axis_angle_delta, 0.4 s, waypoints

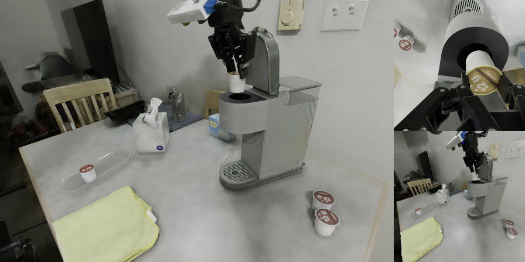R 706 -161 340, 26 -10 -96, 31 95 -2, 40. Camera 269 -427 446, 64 61 -46, 66 -75 -6

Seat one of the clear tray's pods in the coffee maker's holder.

position: 0.6 -0.6 0.0; rotation: 0.76 0.65 -0.04 1.8; gripper: 0.1
